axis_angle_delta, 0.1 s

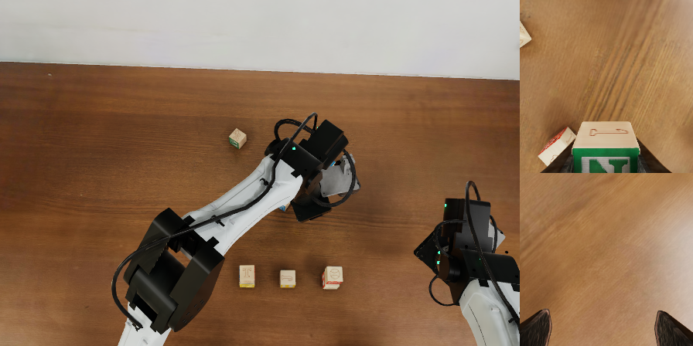R 253 -317 121, 31 -31 -90, -69 -72 1, 64. L 363 -68 92, 12 -24 -96, -93 -36 -3, 30. Camera 37 26 906, 43 1 -90, 5 -100 1

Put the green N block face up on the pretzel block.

right position: 1.5 1.6 -0.2; rotation: 0.39 0.81 0.44 1.5; gripper: 6.0
left position: -2.4 2.4 2.1; rotation: -0.13 -0.02 -0.99 4.6; gripper: 1.8
